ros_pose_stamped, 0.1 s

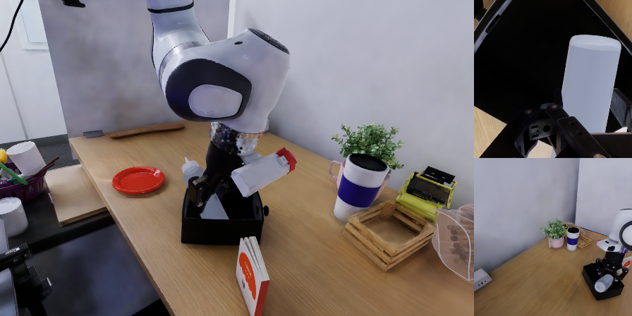R 521 68 62, -4 27 -96, -100 -9 2, 53. Camera 246 -275 399, 63 63 -45, 74 -67 9
pose: {position: {x: 0.5207, y: 0.0681, z: 0.0616}, orientation: {x: -0.730, y: 0.669, z: 0.108, w: 0.088}}
gripper: {position: 0.0534}

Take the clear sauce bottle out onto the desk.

pose: {position: {x: 0.5317, y: 0.0719, z: 0.0595}, orientation: {x: -0.728, y: 0.672, z: 0.102, w: 0.096}}
gripper: {position: 0.0133}
